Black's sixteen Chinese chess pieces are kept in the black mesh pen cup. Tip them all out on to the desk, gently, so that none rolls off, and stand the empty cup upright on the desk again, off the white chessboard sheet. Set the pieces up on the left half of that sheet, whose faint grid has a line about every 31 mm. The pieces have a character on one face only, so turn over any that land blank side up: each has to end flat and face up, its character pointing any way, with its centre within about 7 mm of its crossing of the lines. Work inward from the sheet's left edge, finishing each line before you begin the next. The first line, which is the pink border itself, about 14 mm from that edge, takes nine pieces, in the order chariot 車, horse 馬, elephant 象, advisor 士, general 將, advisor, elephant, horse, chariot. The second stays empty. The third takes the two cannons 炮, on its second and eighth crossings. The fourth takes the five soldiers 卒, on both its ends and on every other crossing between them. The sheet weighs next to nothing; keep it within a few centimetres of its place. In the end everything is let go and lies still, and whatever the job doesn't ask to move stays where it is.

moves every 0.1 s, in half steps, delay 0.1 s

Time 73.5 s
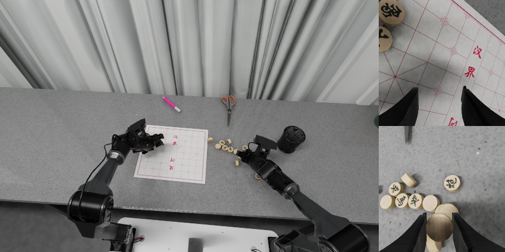C556 R559709358487572568592535480025 L466715370536585538584452526041

R421484521522478529500 L570488462467488456500
R421480519522478529500 L570484462467488456500
R421476517522478529500 L570482462467490454500
R413468513526476534500 L570478462465490454500
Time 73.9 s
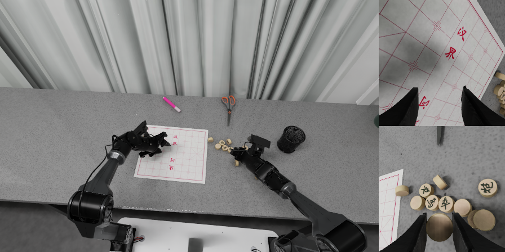C556 R550708361473563572588546493025 L474712366550581532570441540041

R403462512530474538500 L572474460465492454500
R402456508530472540500 L572470460463494452500
R408452504529474542500 L572468460463494452500
R414450497527474542500 L572462460463496450500
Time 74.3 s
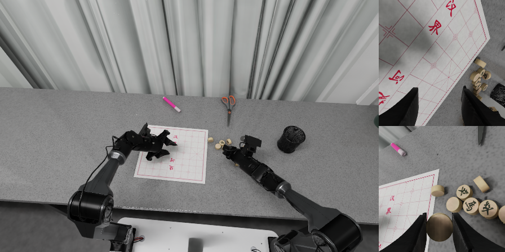C556 R538705363456550575581559508025 L482708363563573526553434553041

R417450493527474542500 L572460460461498450500
R421448489527476544500 L570456460461500450500
R425446485527476544500 L568454462459500450500
R431442480527476546500 L566450464459500448500
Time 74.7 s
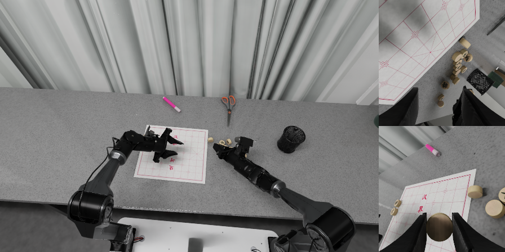C556 R527702362440534573568569524025 L490702360576562521537433565041

R439440480525478547500 L562448466459502448500
R457444483520484539500 L550458469467504458500
R465446482516488537500 L544462471470506462500
R469450482516488535500 L542462473472508464500
